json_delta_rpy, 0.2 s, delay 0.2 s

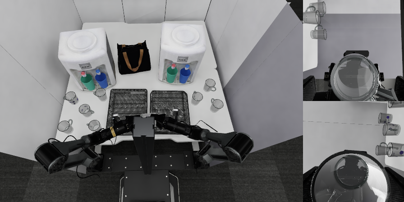R 170 -29 268, 36 93 0, 2 -1 -100, 71. L 159 46 267, 37 -93 2, -2 1 100, 96. Camera -162 -4 1091, 47 -2 -88, -3 -100 1

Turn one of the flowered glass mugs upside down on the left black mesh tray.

{"right": {"grip": 0.30}, "left": {"position": {"x": 0.8, "y": -4.5, "z": -2.6}, "rotation": {"roll": 0.1, "pitch": 0.2, "yaw": 0.0}, "grip": 0.77}}
